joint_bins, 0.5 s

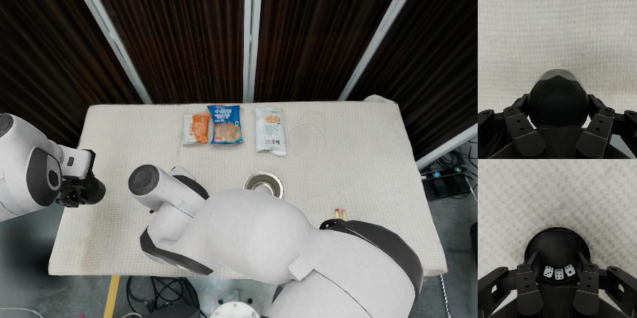R joints 35 36 16 -111 -23 145 55, 397 224 25, 6 -3 -100, -55 -83 -1, 46. L joints -23 -3 52 -145 4 143 65, 402 469 146, -1 1 -100, -100 -9 1, 68. Camera 208 24 882, 41 3 -91, 10 -99 1

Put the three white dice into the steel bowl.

129 128 127 128 129 127 127 138 128 128 128 128 128 128 128 83
